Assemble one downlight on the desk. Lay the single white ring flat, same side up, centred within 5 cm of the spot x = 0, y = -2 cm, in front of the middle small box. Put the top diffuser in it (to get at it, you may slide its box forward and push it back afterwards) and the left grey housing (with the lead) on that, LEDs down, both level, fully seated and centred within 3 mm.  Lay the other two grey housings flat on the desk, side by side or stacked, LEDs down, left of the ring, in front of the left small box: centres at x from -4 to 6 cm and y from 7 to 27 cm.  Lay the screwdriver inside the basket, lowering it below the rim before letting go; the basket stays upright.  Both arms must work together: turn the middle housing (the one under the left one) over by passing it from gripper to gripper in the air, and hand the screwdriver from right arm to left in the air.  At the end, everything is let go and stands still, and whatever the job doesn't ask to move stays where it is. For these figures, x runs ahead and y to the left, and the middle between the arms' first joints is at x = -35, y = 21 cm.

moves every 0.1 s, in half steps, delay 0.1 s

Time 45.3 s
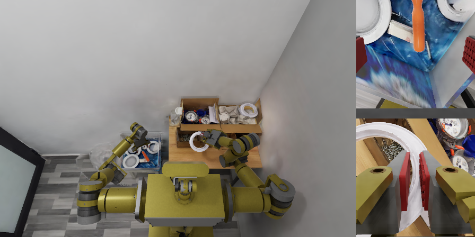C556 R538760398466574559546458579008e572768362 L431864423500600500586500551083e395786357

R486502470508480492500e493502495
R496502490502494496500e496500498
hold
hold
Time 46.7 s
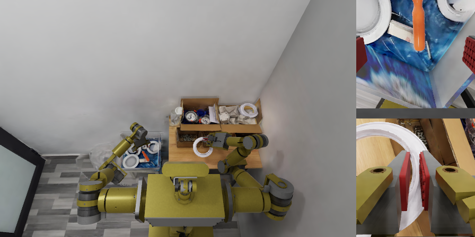C556 R544770396454577544530467589008e571775354 L431864423500600500586500551083e395786357

R556586500478498512500e503534462
R558596490476498512500e504534460
R558600481478498510500e505532461
R553596472481500509500e505530461
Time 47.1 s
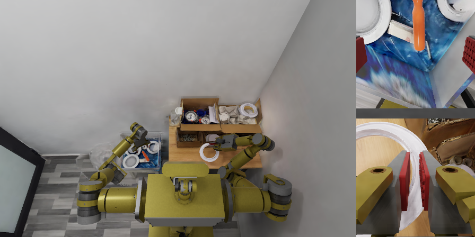C556 R557789395447579530529484594008e571782346 L431864423500600500586500551083e395786357

R547588465481500509500e505524467
R540574467484500506500e504520474
R529556473490502504500e503514477
R516532483492502503500e502508486
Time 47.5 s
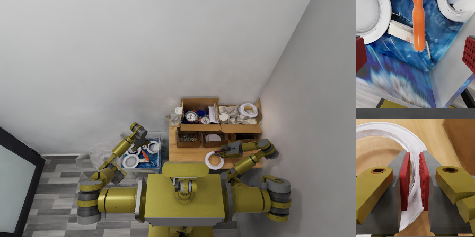C556 R566807389442579520529497596008e572787340 L431864423500600500586500551083e395786357

R506512492e502502496
hold
hold
hold
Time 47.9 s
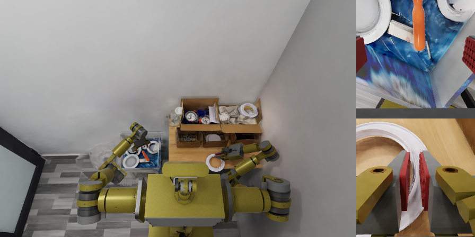C556 R568810387441579519530500595008e573788338 L431864423500600500586500551083e395786357

hold
R500502500
R500504500
R500504500
R498504499e524522488
R498504499e532526485
R504508500
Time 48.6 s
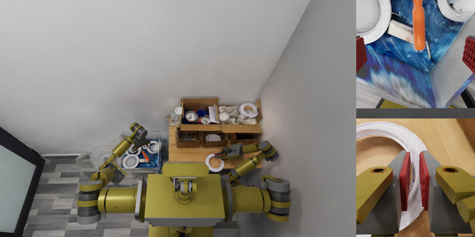C556 R567810387441579519530500595008e574790337 L431864423500600500586500551083e395786357

R502504501
R500504500
R500504500e527520487
R500504500e534524486
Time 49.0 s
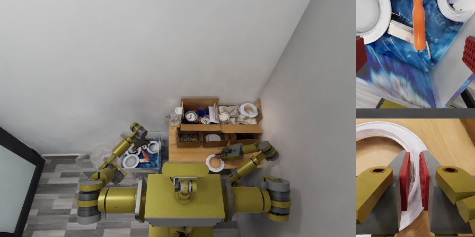C556 R567811387441579519530500595008e577792335 L431864423500600500586500551083e395786357

R503508497
R501506498
R500506500e524514490
Re531518489
